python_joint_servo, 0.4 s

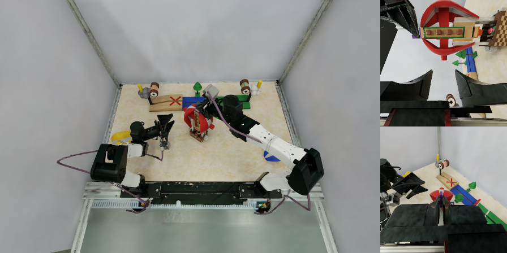R joints 40 77 62 5 -10 -4, 330 3 298, 62 76 -17, 77 -63 1, 5. L joints -6 84 21 63 63 91, 324 140 196, 37 -93 0, 0 0 -100, 62. Camera -156 12 972, 49 4 -87, 1 -100 -4
right.servo_j([0.696, 1.342, 1.075, 0.092, -0.183, -0.071])
right.gripper.move(0.005)
left.servo_j([-0.108, 1.473, 0.363, 1.097, 1.097, 1.583])
left.gripper.move(0.062)

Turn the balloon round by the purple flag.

right.servo_j([0.797, 1.358, 1.069, 0.118, 0.182, -0.003])
right.gripper.move(0.000)
